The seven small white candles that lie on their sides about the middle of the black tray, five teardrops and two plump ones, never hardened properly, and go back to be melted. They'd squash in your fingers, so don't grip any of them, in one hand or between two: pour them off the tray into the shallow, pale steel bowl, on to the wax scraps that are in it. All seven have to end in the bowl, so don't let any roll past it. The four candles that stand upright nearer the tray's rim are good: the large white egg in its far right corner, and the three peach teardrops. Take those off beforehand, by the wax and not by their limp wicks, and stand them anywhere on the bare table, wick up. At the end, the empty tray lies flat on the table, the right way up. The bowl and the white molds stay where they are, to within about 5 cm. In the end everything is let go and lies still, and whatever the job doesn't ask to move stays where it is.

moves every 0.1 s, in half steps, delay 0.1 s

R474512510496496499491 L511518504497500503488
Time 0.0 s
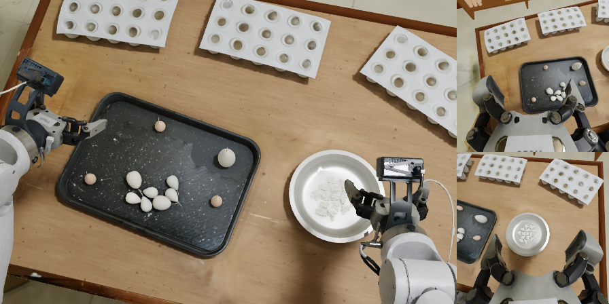C571 R572725314504558581600502494127e556721192 L434714348540556572588498452126e404707230

R447524520494492499491 L521536510493498504488
R430530526492490500494 L531546512492498502492
R454518516494494501500 L522530507
R452518517494494501491 L522530507494500501488
R445524520494492499491 L525538511493498504488
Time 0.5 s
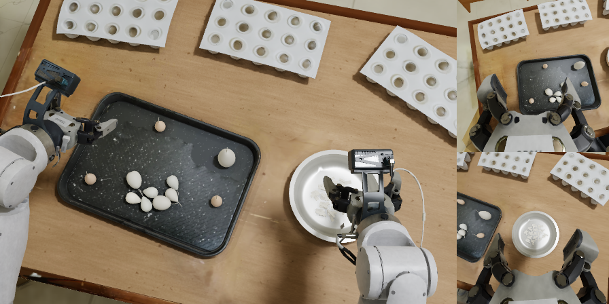C571 R562730317501562578600500499117e554721196 L438721350537561570589499454113e406708231

R428530526492490500494 L533546511491500504492
R454518516494494499500 L524530507494500501500
R452516517494494499491 L522530507495500503488
R445524520494492499491 L525538511493498504488
R430528526492490500494 L531546512491500504492
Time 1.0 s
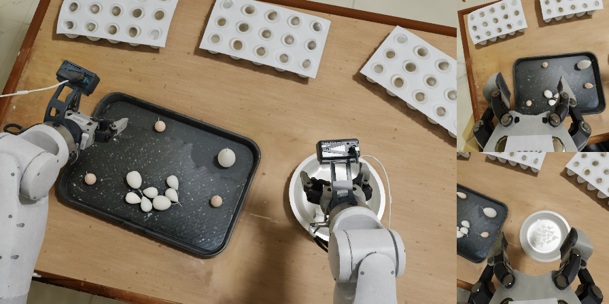C571 R549736322497567574600499505104e551722202 L442731353534566567590499456096e409709235

R457518518494494499500 L522528507
R455516518494494501491 L522528507496500501488
R445524520494492499491 L525538511494498501488
R429530524492490500494 L531548510491498504492
R454518516494494499500 L522528507495500503500
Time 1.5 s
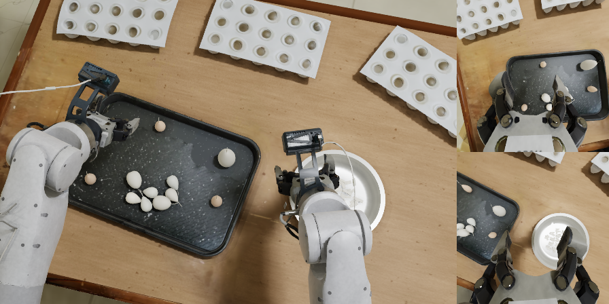C571 R536742327492572569599499512093e547721208 L448740355531571563590499457081e413709239

R455516518494494499491 L524528507494500501488
R446522522494492499491 L525538511493498504488
R429528524492490500494 L531546512491498504492
R456518516496494499500 L522528507
R455516518496494499491 L522528507496500501488
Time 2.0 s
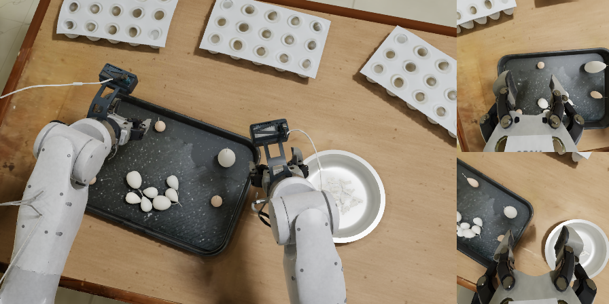C571 R523748331489576564598499518084e543720216 L453749357528576559591500458069e417709244

R446524522491494498491 L525538511495498503488
R433524523492492500494 L531544510491498504492
R456516516496494499500 L522528507494500501500
R466514514496494499491 L518522508496500501488
R467514516496496499491 L516524507497500503488
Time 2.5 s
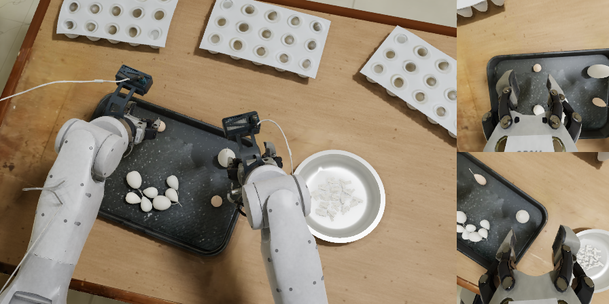C571 R511754335486579559597499523073e539717223 L458757359525579556591500459055e421709248

R464510514496496501494 L517522504497500503492
R472508510498496500500 L513516505496500501500
R479506509498496500500e508494519 L513512505
R483506508e510494518 L511510504498500500500
R490504508 L509510502
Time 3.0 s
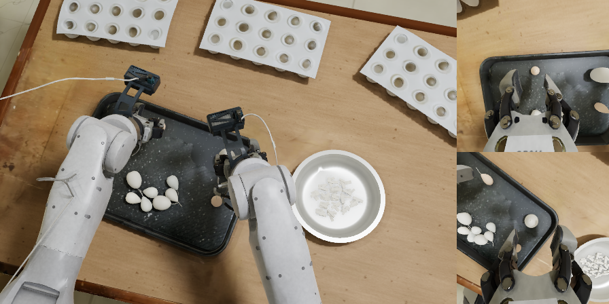C571 R504756338484581556596501527066e537715228 L460761361524581554592500460045e424708251

R487506505498498498500 L509508502
R485504505 L509508502498500502500
R485502505 L509508502
R489502505 L509506502
R495500503e510498510 L504504501
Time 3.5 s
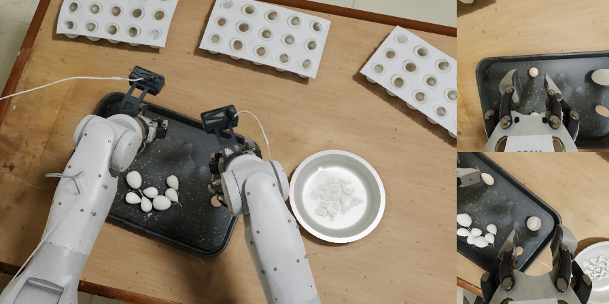C571 R502758339484582555596500527066e537714230 L462764361522582553592501460045e425708252

Re512498508
hold
hold
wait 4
R499522504 L503516503
R496542509 L503530505
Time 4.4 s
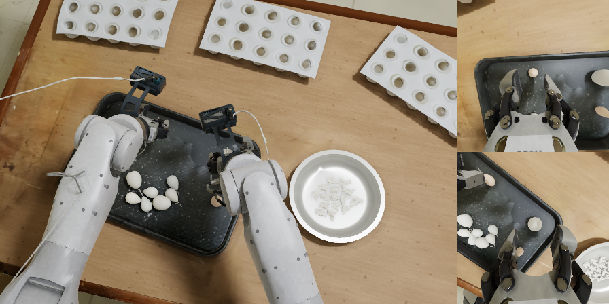C571 R501758340484582556596500527066e538714231 L462764361523582553592501460045e425708253

R495550507 L503538503
R493540508 L501532504
R495530505 L503524503
R497518503 L502514502
R495514503e508496510 L502512502
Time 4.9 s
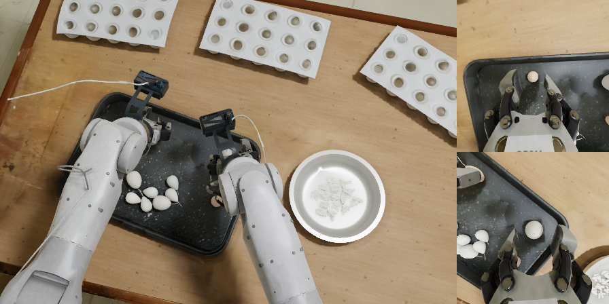C571 R501768342485582555596500527066e538713232 L463771363522582553592501460045e427707254

R495512505e511496512 L500512502
R501516504 L500512502
R498516502 L502510502
R497514503 L502510502
R495512503 L502510502
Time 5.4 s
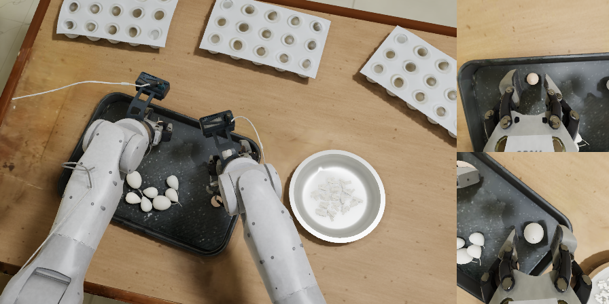C571 R501772343484582555596500527066e539712234 L463774363522582553592501460045e427707255

R494508501 L500508502
R496504499498498500464 L500506500498500500468
R496502501498498500464 L500504500498500500468
R496500501500498500475 L502502500500500500479
R496500499500500502491 L500500500500500500491
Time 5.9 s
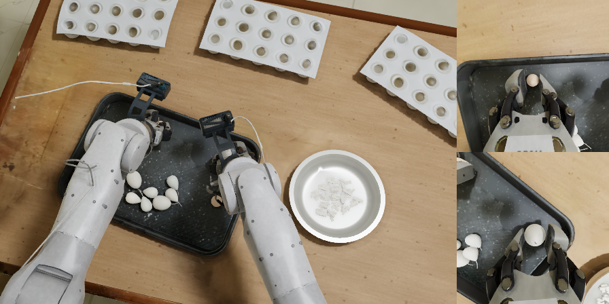C571 R501773343484582555596500528039e539712235 L463775364522582553592501460023e428706256

R496500499500500502491 L500502498500500500491
R495500497500500500491 L500502498500500500491
R496500499
R495500497e507500503
R495500497e507500503
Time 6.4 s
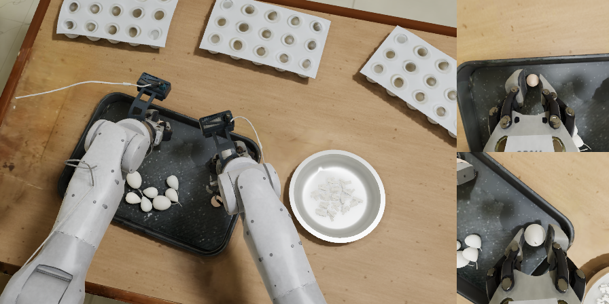C571 R501773343484582555596500528039e539712235 L463775364522582553592501460023e428706256

hold
hold
hold
R505482485 L484482500
R508464472 L469464499500502500490
R509460459 L452456506
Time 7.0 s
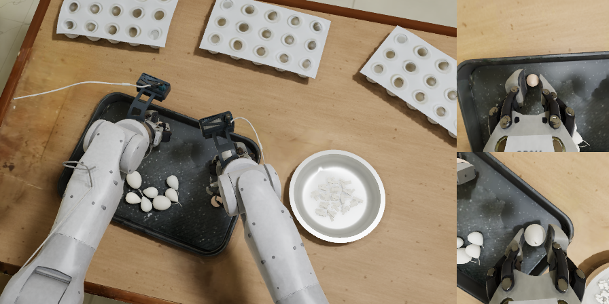C571 R501771341485582555596499528039e540713233 L462774363523582552591500459023e427707256

R508464455 L448460507500502500490
R511474448 L444470504500504500490
R513480446 L440474505502504500490
R514492435 L429486503500506500490
R517498429 L423492505500506500490
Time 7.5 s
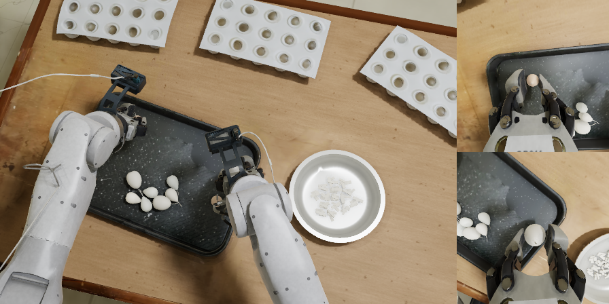C571 R505763330485582555596499528039e545718223 L450766363526582551590500456023e419706254

R518502424 L417496504500506502490
R511500448 L443498502
R511500448 L444498504500504500490
R515500437 L437498504502508498490
R520506424 L415498505500506502490
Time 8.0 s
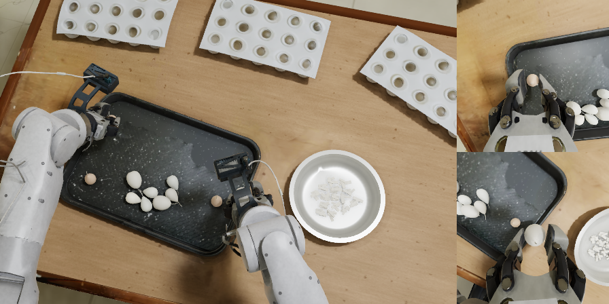C571 R509763315485582556596499528039e551721209 L435766364529582549586500450023e411704254

R513504448 L443498502
R512502454 L452498505500502500490
R516502451 L450498505502506498490
R516510441 L433504505
R516514443 L435508504500502500490
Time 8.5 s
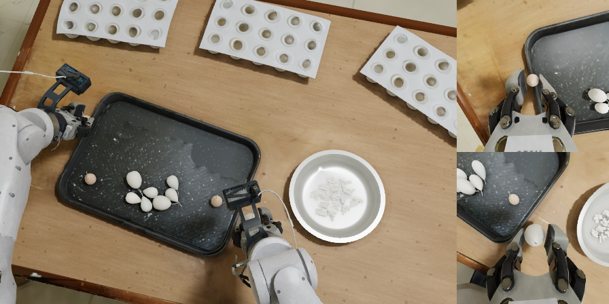C571 R513763302484582555596499528039e556721197 L421767364531582548584500446023e404701256

R510510463 L462506504
R508516472 L466510505
R508518474 L472514504
R509524467 L466518502
R506514480 L480508502
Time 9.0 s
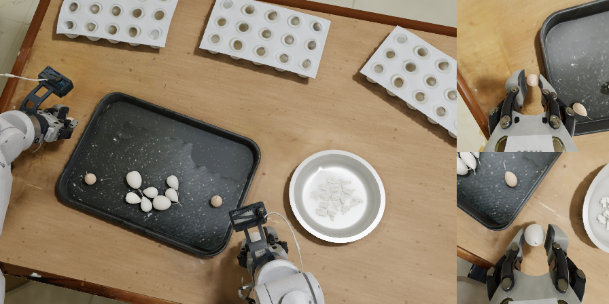C571 R515767293484582555596499528039e560720188 L412770364532582548584500445023e400698258

R502514489 L488508503
R503516493 L493512504e490490508
R502520491 L490514502e488488509
R502518491 L490512502
R503516493 L495510503
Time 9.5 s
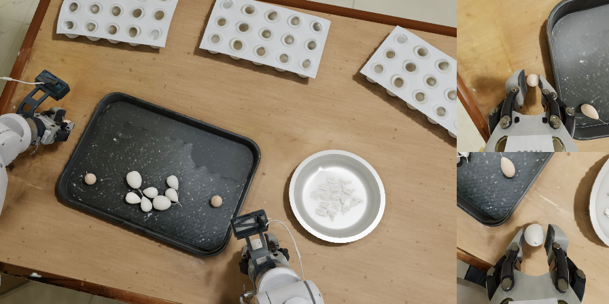C571 R516771291484582556596499528039e561719185 L409774364532582547584500445023e399697260

R503516493 L493510504
R503516493 L494510501
R501512494 L496506501
R501508496
R502504498
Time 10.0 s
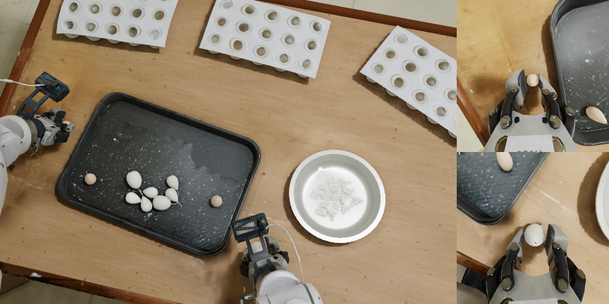C571 R516773290484582555596499528039e561719184 L408776364532582548584500445023e399696261

hold
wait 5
R500498500500500500522 L498500500500500502518
R500498500500500500522 L498498500500500502518
R490466510500500500517 L498454500500500500513
R482436520 L500410502
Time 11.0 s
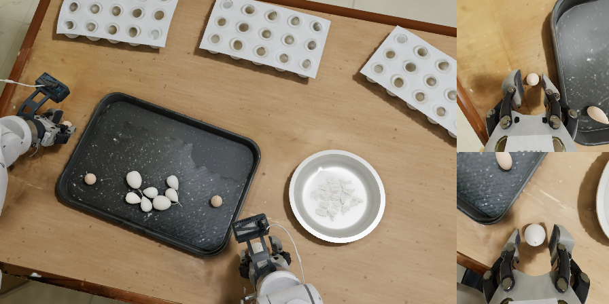C571 R517773289485582555596499528059e561719185 L408776363531583547584500445038e399696260

R478430531 L501404504
R481446527 L505428497506496499500
R481460525500498502500 L511456477502490500500
R475464528 L518468463502484500500
R475472534502496502494 L526484453502484498500e494520436
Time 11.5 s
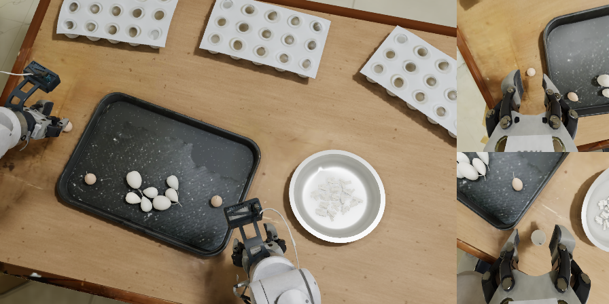C571 R512761295484582554596500528061e558720191 L409759360528583549586501450039e395698251

R471480535502496500494 L528492451502484498500e498518435
R468490540500496500490 L528498443502480500505
R461496546500496500493 L533498435502478500505
R461500547500496500495 L534498431500478498500
R463506545 L531502438502484498500
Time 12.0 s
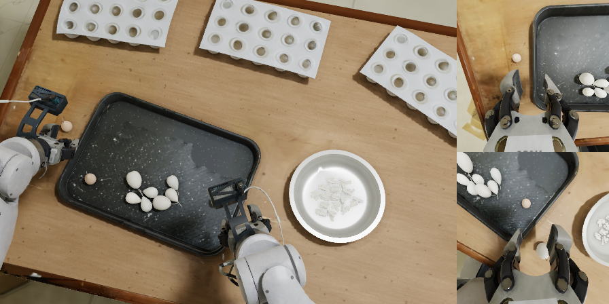C571 R505759304482582554595500531050e552721201 L415759346518583553594501466043e397703235

R470510539 L529508446502490498500
R474512530 L523512454500494498500
R479508525 L521510465502496500500
R482506520 L517506474
R485504518 L516506478
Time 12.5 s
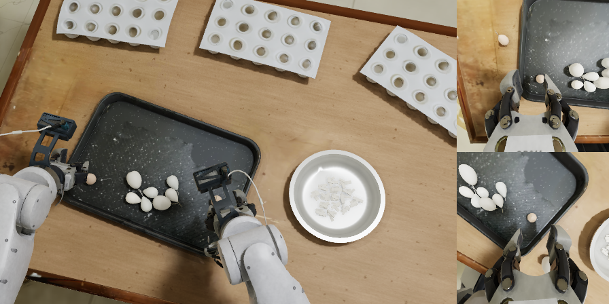C571 R499762312481582554595500532049e547721209 L421761335514582555596501473044e400705222

R489504515 L511504483
R490502512502498500500 L509506486
R492502510 L508504490
R490502510 L508504490
R490502510 L508502490
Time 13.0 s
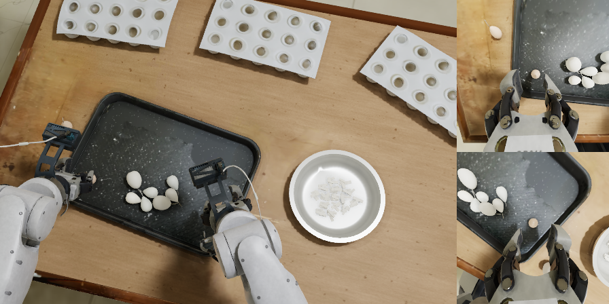C571 R497763314481582554594500533049e546721211 L423763331514582555596501473044e401705218

R490502510 L508502490
R493500506 L505500495
R495496503 L504498499
R495496503 L502496502
R495496503 L502496502
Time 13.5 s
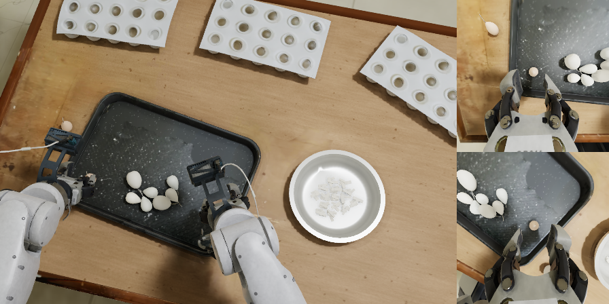C571 R496764315481582554594500533049e545720212 L423764329514582555596501473044e401705217

R497496503 L502496502
R497496503
R497496503
R496496501
R496496501
R498498500
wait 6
R497516505500500500490 L501520504
R496532509500500500490 L502534508
R497538507498500500493 L503540505
R497532505 L505530505
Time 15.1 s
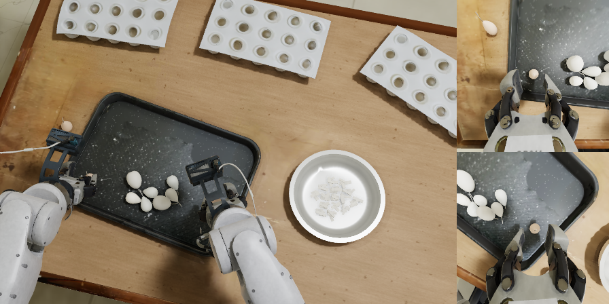C571 R495768317481582555594500533040e544720213 L423768330515582556597501474044e402705218

R499524504 L505526505
R499520504 L505520505
R501516504 L503518503
R501514504 L503516503
R501514504 L502516502
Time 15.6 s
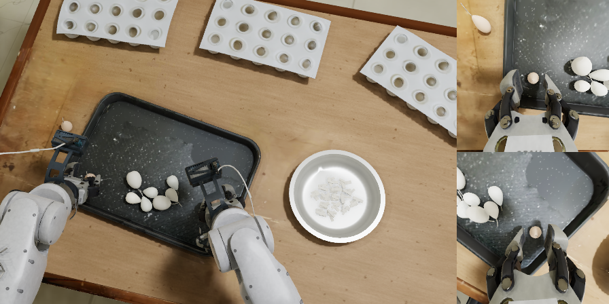C571 R494773318481582554594500533039e543720214 L424773331515582556597501474044e403706220

R499514504 L504514501
R500510502500500500476 L504510501498500500470
R500506502500500500476 L504508501498500500470
R502504500500500500485 L502504500500500500480
R502504500498500498492 L502504498500500500491
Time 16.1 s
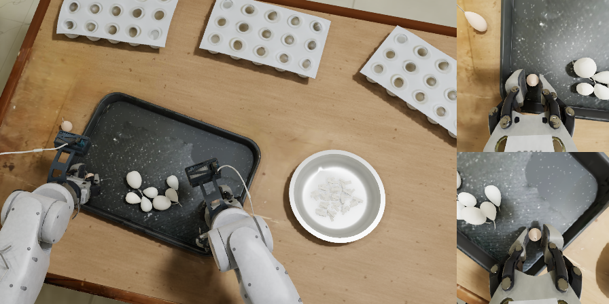C571 R494775318481582555594500533023e543720214 L424775332515582556597500474023e404707221

R502504500498500498492 L500504498498500500491
R502504500500502500492 L500504498498500500491
R503504497 L500504498
R503504497 L502504498
R503504497 L502504498
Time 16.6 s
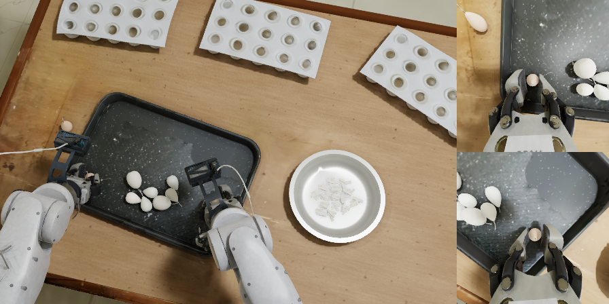C571 R494775319481581555594500533023e543720214 L424775332514582556597500474023e403706220

R503504497 L500504498
R503504497 L500504498
R503504497 L500504498
R504504499 L501504496
R504502499 L501504496
R504502499 L500502498
R502502500 L502502498
R502502498 L501504496
R502502498 L499504496
L500502498
L502502498
L501504496
L499504496
L500502498
L502502498
L501504496
L499504496
L500502498
R508466470498498498490 L485476479
R515432437498496498490 L469450460
R507428441505492503490 L461452464
R501448451505492503490 L467466470
R505472450502490502490 L471480470
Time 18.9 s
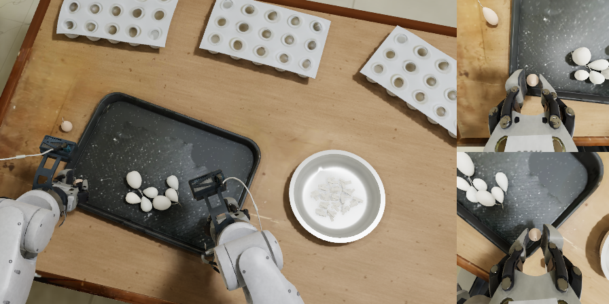C571 R497766308480583553594500535023e548721206 L420768326515582555597500475023e400704214

R503478448502488502490 L470486468
R508488443502488502490 L468494466
R506492443502486502490 L468498466
R506500443500488502490 L468502466
R504504446500490502490 L468506468
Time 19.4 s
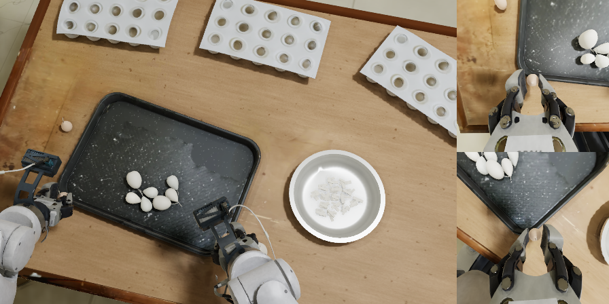C571 R500763293475582551590500544023e556721195 L413766318515582555597500475023e397700206

R505512448502492502490 L468514468
R505518450502492502490 L471518470
R501512469 L481514480
R499512478 L486514485
R500514480 L487516487
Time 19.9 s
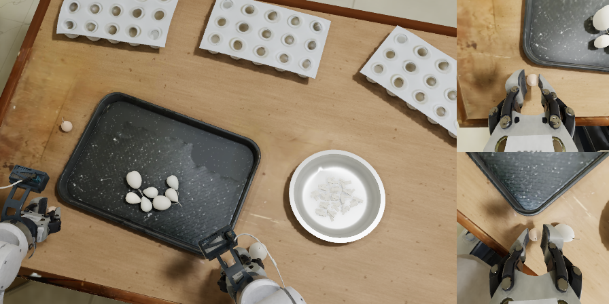C571 R502768282472582549587500549023e563719185 L407769312515582555597500475023e396697201

R503520475 L484520483
R499510486 L490512490
R497510495 L495512495
R496512499 L498514498
R497516497 L500514498
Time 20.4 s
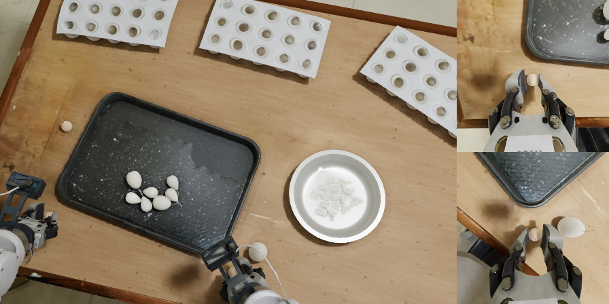C571 R503772278472582550587500549023e564717182 L404773309514582555597500475023e395696199

R498512498 L502512498
R498510498 L502510498
R498510500 L502512498
R498510498 L502510500
R496506501 L502508500
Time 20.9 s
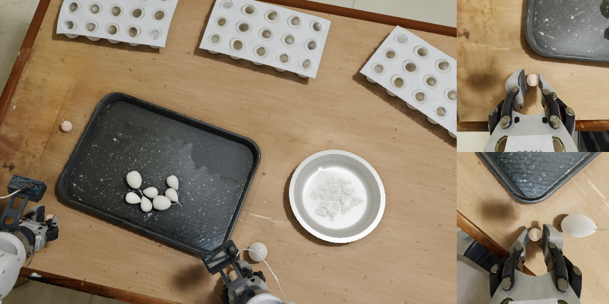C571 R503775277472582550587500549023e565717181 L404775309514582555597500475023e396696200

R496502501 L502504500
L502504500
L502504498
L502504498
L502504498
L502504498
L502504498
L502504498
R498500500500500500519 L502502498500502500518
R498500500500500500519 L502502498500502500518
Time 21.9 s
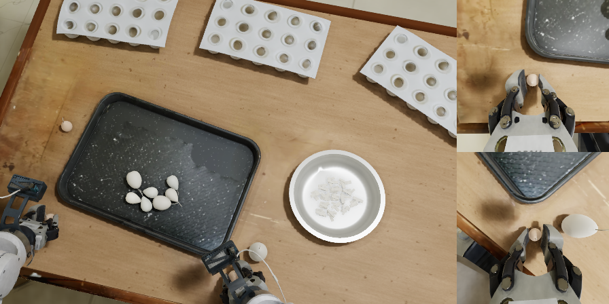C571 R503776277472582550587500549024e565717181 L404776309514582556597500475025e396697200

R499470513500502500514 L503494503498502500513
R501440524 L502488510
R501418541503502503500 L502480520498502498500
R501444533 L501486514
R501444533503504503500 L500486516
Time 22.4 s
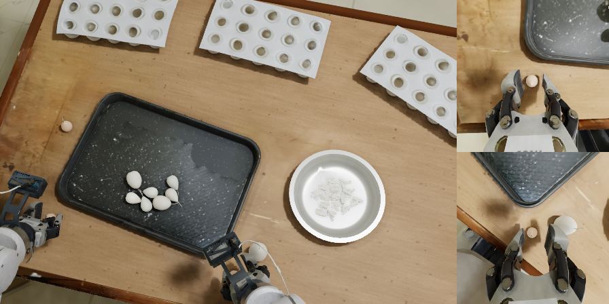C571 R504767280473583548588501548040e564718183 L405774310516583554597499474039e395697202

R501436533501504504500 L502486516498502498500
R502420547503506505500 L501482522497504497500
R502444534503504503500 L498486519
R505458540499512506500 L497490515498502498500
R508462545493520508500 L499492515495502497500
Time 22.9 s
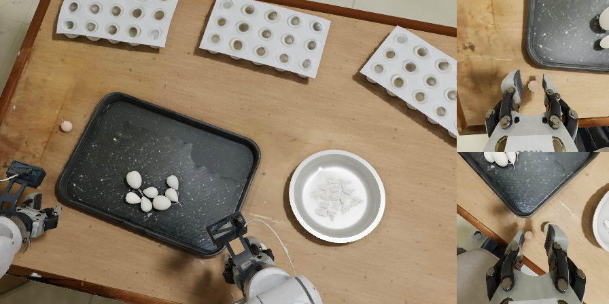C571 R506756286474584548590503544040e561720190 L405771314518584552596496472039e394698205

R511464561490528510500 L498488521495504497500
R510474563488532513500 L498490521495504497500
R512484563487532513494 L498492521495504497500
R512490563485532514494e474500565 L498492521493504497500
R512492563485534514493e478496568 L498492521493504497495
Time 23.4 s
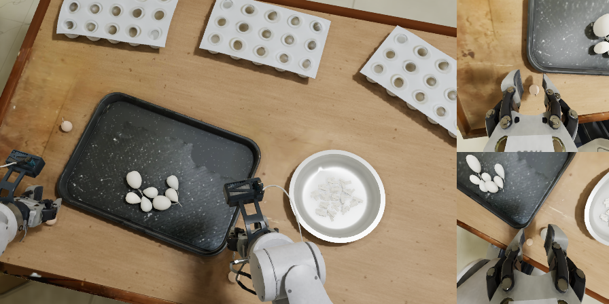C571 R509751297477588542597516518037e553721202 L405770318523586547595491470039e392699211

R514490562486534511500 L501494522493504495495
R511490561486534511500 L502496520493504495495
R520492563488532509500 L500496520493506495500
R519496566488530509495 L502498520493506495500
R516502564486530509495e498478564 L500498520493504495500
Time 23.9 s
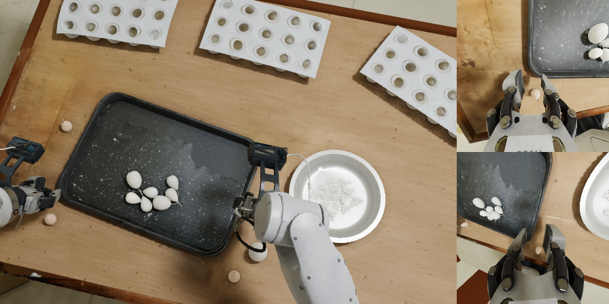C571 R512752311479591535595527484031e557718221 L406769322528587540593484468034e390699220

R514508562490524508500 L502498520492504493500
R513516559491520506500 L500498520490506494500
R510532553495514505500 L499500523491506496493
R508536547498506502500 L499498523493506495493
R506536538 L502500518493504495495
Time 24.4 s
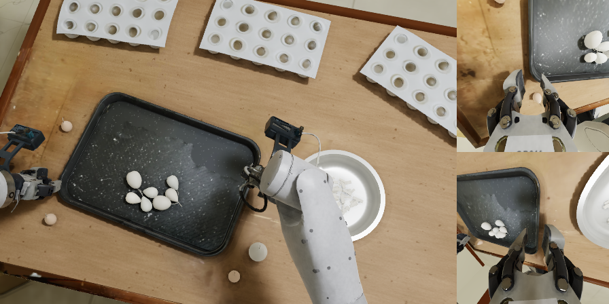C571 R516758323480593530589530465027e554714231 L406769327535588532591476466029e389699229

R503526534500502502500 L500500516493504497500
R502518526 L501498512495504497500
R501514522 L498498511495502497500
R500510520 L500500508
R498506519 L500500508498502498500
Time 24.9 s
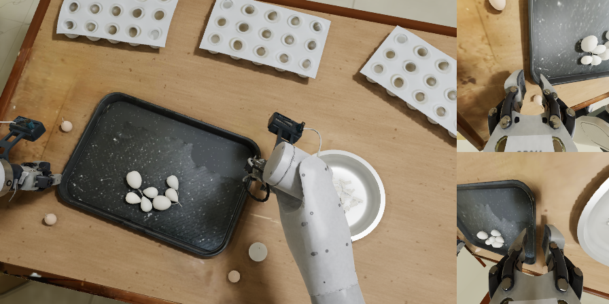C571 R518766329480594529588530464027e551713234 L407769330539588527589471465027e389699236

R498504517 L499500504
R497502515 L497500505498502500500
R497502515 L499498504e488490513
R498502517 L499498506498502498500e487488513
R497500515
